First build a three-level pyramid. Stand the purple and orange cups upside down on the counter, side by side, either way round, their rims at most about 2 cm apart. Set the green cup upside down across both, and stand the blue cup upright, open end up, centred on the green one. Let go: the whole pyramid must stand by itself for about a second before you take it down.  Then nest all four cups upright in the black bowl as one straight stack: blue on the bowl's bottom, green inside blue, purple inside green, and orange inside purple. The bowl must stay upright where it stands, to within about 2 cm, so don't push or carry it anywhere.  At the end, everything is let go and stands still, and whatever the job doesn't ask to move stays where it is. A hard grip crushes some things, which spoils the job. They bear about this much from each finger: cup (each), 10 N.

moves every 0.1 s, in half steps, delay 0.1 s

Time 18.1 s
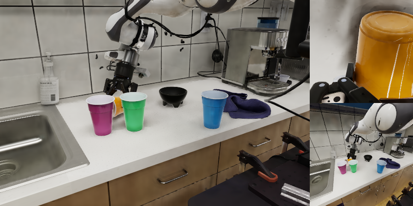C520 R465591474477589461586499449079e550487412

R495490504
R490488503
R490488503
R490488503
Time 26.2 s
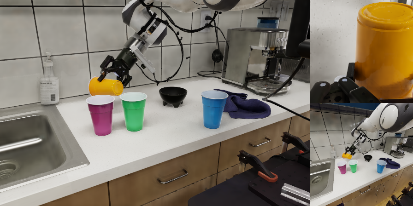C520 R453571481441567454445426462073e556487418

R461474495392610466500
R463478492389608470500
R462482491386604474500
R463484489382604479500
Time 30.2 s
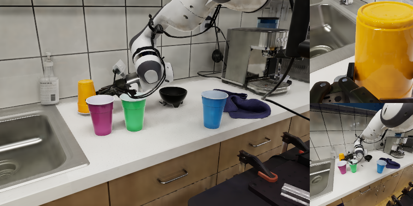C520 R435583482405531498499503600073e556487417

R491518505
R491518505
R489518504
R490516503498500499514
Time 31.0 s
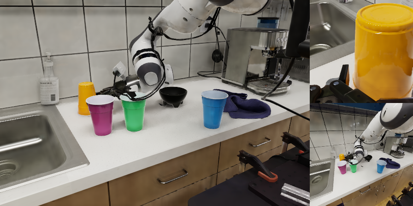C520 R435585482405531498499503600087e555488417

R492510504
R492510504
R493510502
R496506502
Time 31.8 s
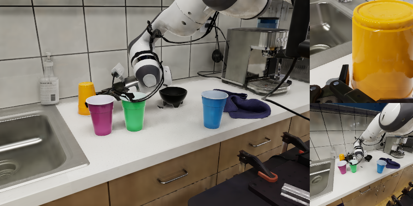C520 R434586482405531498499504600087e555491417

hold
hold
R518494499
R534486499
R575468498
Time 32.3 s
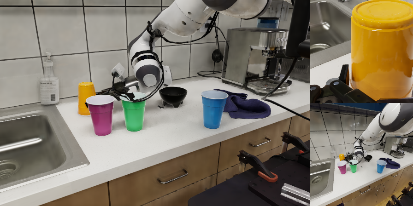C520 R434587483405531498499504600087e555490417

R612450496
R646422497509482479500
R668400496516466459500
R678378484530458439500
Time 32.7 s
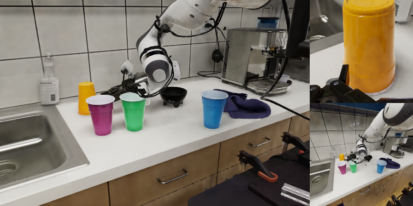C520 R447584487408538496496501600087e560482418

R675364467538458431500
R667362435554458431500
R661370410564460434500
R649382377575458447500
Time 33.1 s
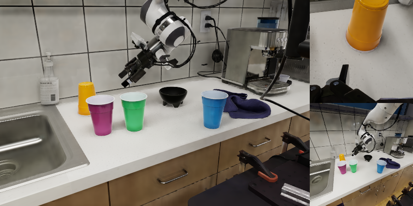C520 R469566490427568491472482594087e565459410

R643390353579454457500
R630404323576440471500
R624412305572430475500
R604428292559422473500
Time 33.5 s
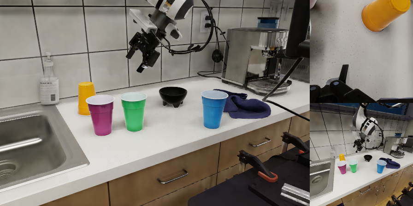C520 R482549477443582509447455572087e573436389

R583438286549418470500
R556456301538428464500
R538472324532440462500
R525490354526456460500
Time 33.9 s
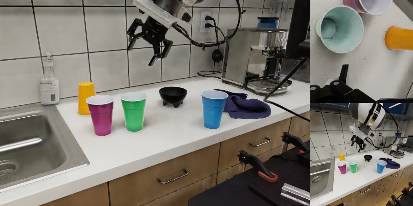C520 R489539451453587511420452535087e586425372

R515502377525468458500
R507512397526476457500
R503520406526482457500
R496526414531490453500
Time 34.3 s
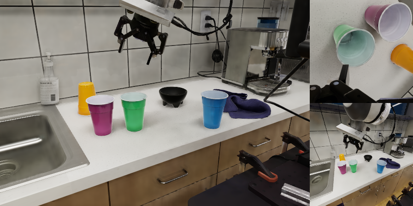C520 R486537435468593519407465514087e590423365

R489528423538494448500
R469534435555502446500
R447544444566506445500
R421562459581512451500
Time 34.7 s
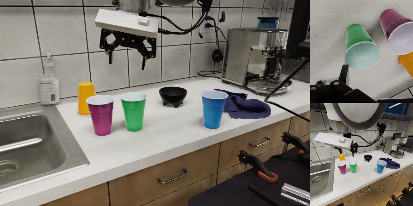C520 R482540422489591540401486505087e585424364

R401578471590516456500
R391592496592518470500
R389602515590518479500
R405598535577514486500
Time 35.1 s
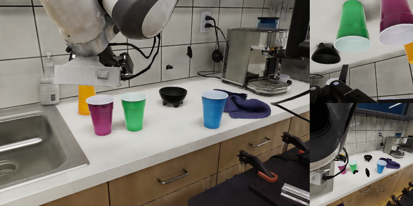C520 R469547416507563577400499509087e563435366

R422588548566512490500
R450562548545512492500
R472536539526510490500
R490512525511508489500
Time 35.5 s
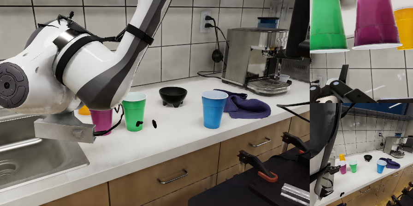C520 R457561420511536593401496513087e540455364

R502494517506506489500
R511488509503504490500
R518490504503504487500
R520496503501504486500
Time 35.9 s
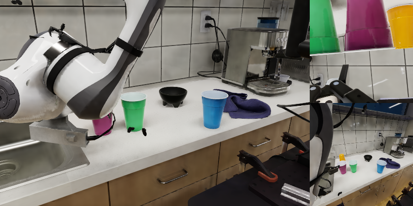C520 R454562423512534593401494515087e537460364

R522498502501504486500
R518500499500502487500
R515504497499502489500
R512504497498502493500
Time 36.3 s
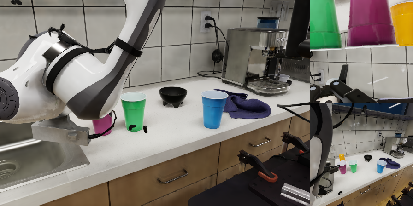C520 R456561423514531594401498515087e536460364

R509504495
R505502496
R504500498
hold
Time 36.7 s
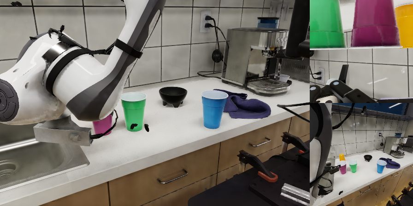C520 R457562423515532594401500516087e536461364

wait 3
R502508504
R502518507
R505538516
R507558523
R508574539
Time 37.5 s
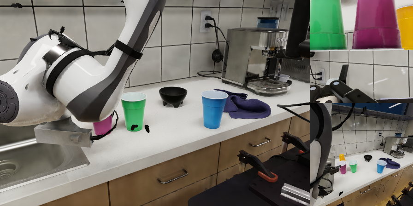C520 R457563423516532593401501516087e536461364

R503584551
R497580566
R491574577501496506500
R490562578499496507500
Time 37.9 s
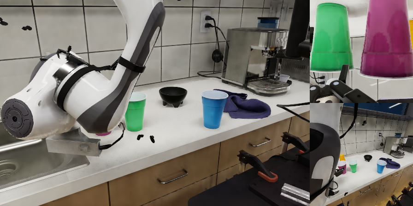C520 R461574430518532593402503519087e534466367

R488552574499494507500
R485538559499494507500
R483528545499494507500
R481520528501494506494
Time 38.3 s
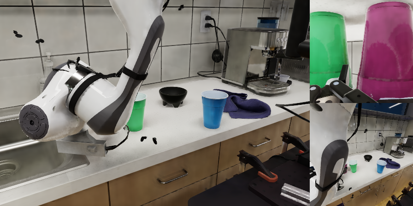C520 R463578438519532593402503519087e533470370

R479516517501494506494
R480516512501492506495
R480516512501492506500
R480470512501492506500
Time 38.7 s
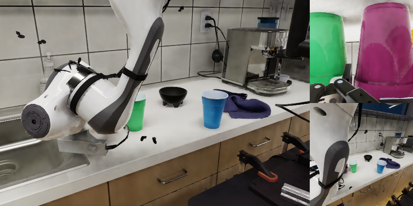C520 R463579440519532593402503519080e533470371

R480424512501494506500
R475386509495500506500
R472358506488506506500
R465352506467518497500
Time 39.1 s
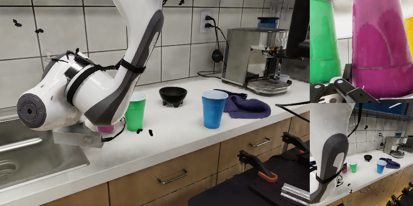C520 R459571441517532593402500518080e534467371

R459358506450528489500
R463388512441512462500
R469420517438490436500
R481458521437466418500
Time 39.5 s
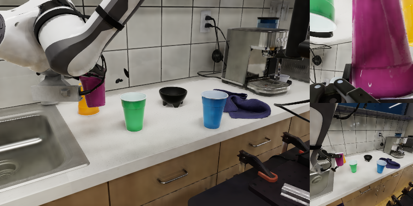C520 R453549442528549582404514524080e539460373

R488482521437452408500
R490496523438440404500
R490502525438434401500
R493508528439428399500
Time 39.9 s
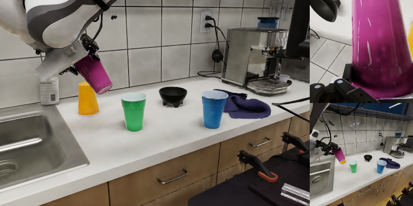C520 R451543445534559574420559490080e539461377

R495510532440422398500
R500516536441418396500
R502520540444414396500
R506526545450412392500
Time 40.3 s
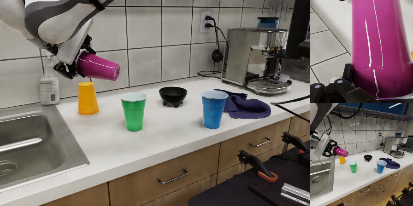C520 R451544450536562570471579446080e538464380

R506530551454408393500
R509542557458408391500
R509552563461408391500
R513574574466408390500
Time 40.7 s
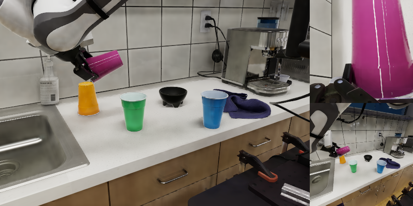C520 R454547456538558572542558430080e538467384

R519590580470410388500
R528614591484426406500
R535630595498442425500
R534628587508460453500
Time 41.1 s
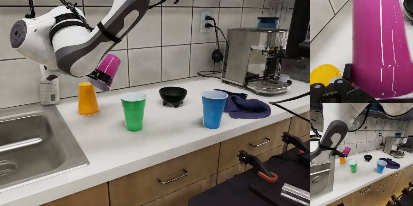C520 R457560468536549579587513452080e537474388

R529620576514474473500
R515586552511482486500
R501552534511488493500
R488520519507492501500
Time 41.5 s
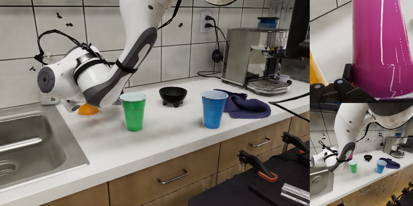C520 R464578478534540585593498464080e535483391

R480502512506494505500
R480496510505496506500
R483496509506496505500
R485498506505496504500
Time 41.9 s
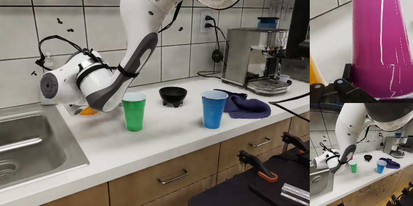C520 R464580479533539586594498465080e535485391

R485500506505496504500
R488502506505496504500
R492502504
R496504502
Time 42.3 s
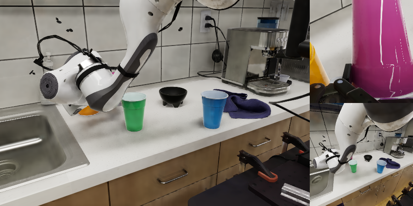C520 R463579480531538587594499467080e535485391

R499502502
hold
hold
hold
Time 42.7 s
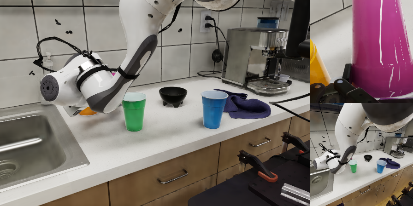C520 R462580480530537588594500467080e534486391

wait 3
R500504497
R499508494
R499516492
R497522488
R497522488
R497520488
R497518490
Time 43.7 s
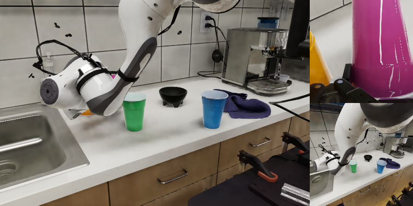C520 R462583479530537588595500468080e534487390

R498518493
R496520489
R494520485
R492524481
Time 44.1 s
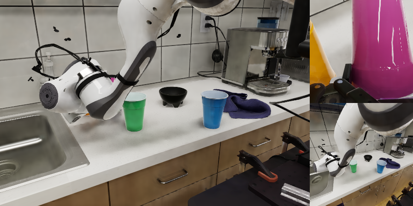C520 R461585477530538588595500468081e533489390

R493526477
R496526479
R496524482
R500518487
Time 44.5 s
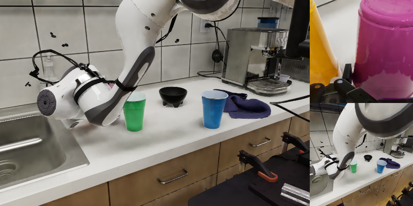C520 R460589474529538588595500469081e532492389

R502512491
R505506494501506498506
R505502496501506498506
R508500496501506498505
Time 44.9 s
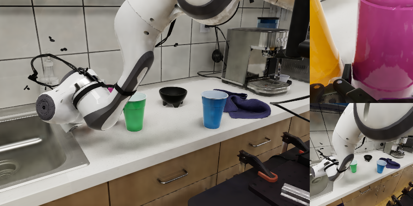C520 R459591473528538588595501469084e532494388

R508498496
R509498495
R509498495
R509498495
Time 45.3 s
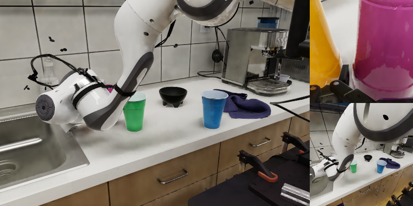C520 R459591473529537588595501469087e532494388

R506500495
R504502495
R502502497
hold
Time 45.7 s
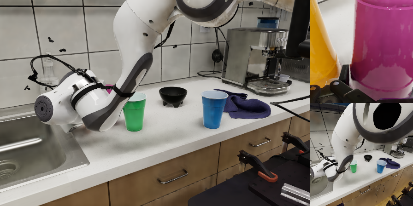C520 R460591473530537588594500467087e532495388

hold
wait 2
R494492485
R489486469
R477468432
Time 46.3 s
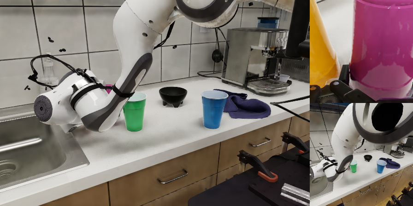C520 R459591472531537587594500466087e531495386

R466452400
R457430370493498502500
R452412351488498506500
R480394347480498510500
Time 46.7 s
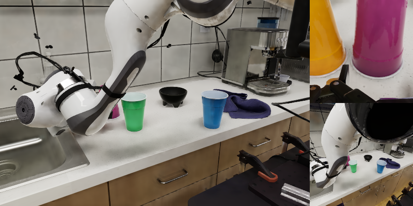C520 R454587458531539587594501466087e530492382

R509382352477498510500
R564376372488500503500
R609374392501500496500
R655394428528498487500
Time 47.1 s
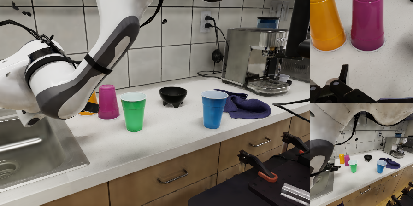C520 R450573435530548582594501465087e531478376

R682414455546496480500
R671448486546494483500
R643468515540490488500
R595478531526488495500
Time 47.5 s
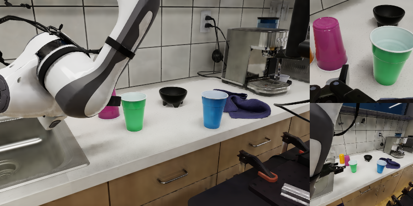C520 R471563427536532588593497462087e536464371

R562478538517490501500
R533474529510490503500
R516474518506490505500
R510476510504490505500
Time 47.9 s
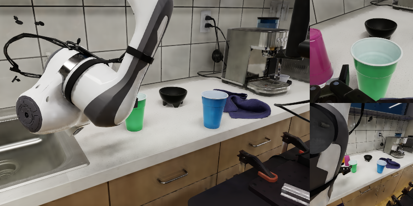C520 R480564430536523590593498463087e537461370

R507478508504490505500
R507482508504490505500
R507484508502492504500
R508488506500492503500
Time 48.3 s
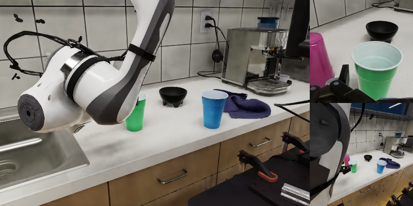C520 R480561430535522591594500465087e538459370

R509496505
R510502503
R508506503
R503508502
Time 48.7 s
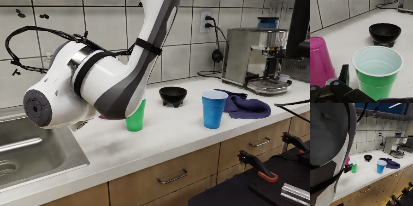C520 R481560431532522592594500467087e540457370

R499506502
R497504500
R496502499
R496502499
R496502499
R496502499
R496502499
R496502499
R496502499
R496502499
R496502499
R498504499
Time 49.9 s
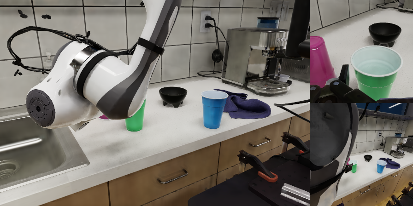C520 R481560431532523592595500467087e540457370

R498504499
R500504497
R500504497
hold
hold
